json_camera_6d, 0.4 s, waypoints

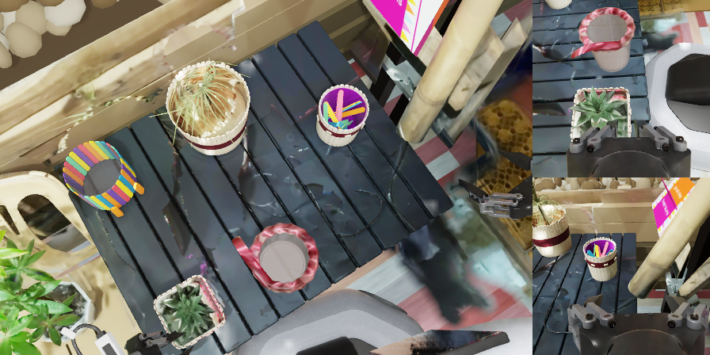R 363 -18 874, -47 -46 76, 82 -54 18, 90. L -131 269 843, 38 -3 92, 52 84 -19, 24. Camera 1036, 0 -28 -96
{"right": {"position": [0.363, -0.018, 0.874], "rotation": [-0.323, -0.709, -0.627, 0.823, -0.537, 0.183], "gripper": 0.090}, "left": {"position": [-0.131, 0.269, 0.843], "rotation": [0.765, -0.548, -0.338, 0.516, 0.836, -0.186], "gripper": 0.024}}

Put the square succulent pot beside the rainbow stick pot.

{"right": {"position": [0.363, -0.018, 0.874], "rotation": [-0.323, -0.709, -0.627, 0.823, -0.537, 0.183], "gripper": 0.090}, "left": {"position": [-0.110, 0.271, 0.890], "rotation": [0.773, -0.535, -0.342, 0.501, 0.845, -0.189], "gripper": 0.024}}
